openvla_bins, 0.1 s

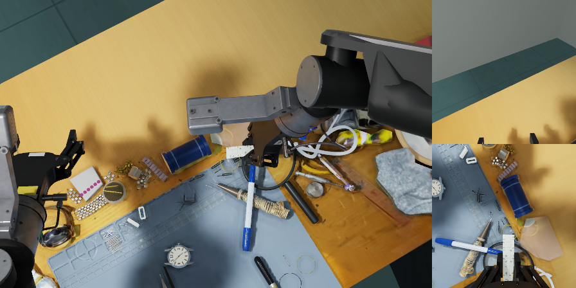R 52 8 962, -31 31 90, -4 -95 31, 15. L -233 -4 860, -3 -59 81, 100 -4 1, 70. Camera 997, 0 -31 -95

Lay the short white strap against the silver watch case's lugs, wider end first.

123 137 126 128 124 119 0 128 128 128 128 128 128 255
